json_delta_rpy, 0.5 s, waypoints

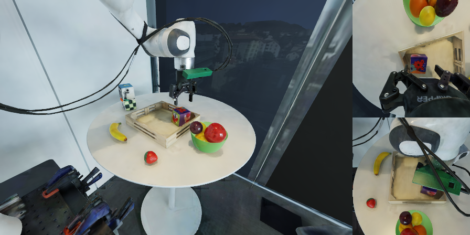R 695 -93 126, 0 -5 -100, -92 39 -2, 88. Camera 155 -410 397, 72 48 -49, 57 -82 3

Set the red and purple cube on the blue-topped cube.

{"arm": {"position": {"x": 6.3, "y": 13.2, "z": -5.7}, "rotation": {"roll": 2.6, "pitch": 0.1, "yaw": 0.5}}}
